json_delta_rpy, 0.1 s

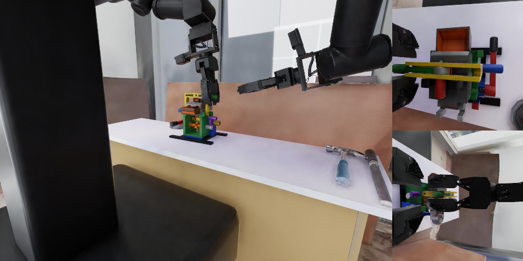R 305 -188 195, -7 96 -27, 100 7 -3, 35. L 288 -78 148, -2 -19 -98, 100 8 -4, 29. Camera -368 -459 231, 80 55 -25, 57 -82 0

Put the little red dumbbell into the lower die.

{"right": {"grip": 0.43}, "left": {"position": {"x": 2.9, "y": 10.4, "z": 16.9}, "rotation": {"roll": -0.2, "pitch": -0.5, "yaw": 1.1}, "grip": 0.36}}
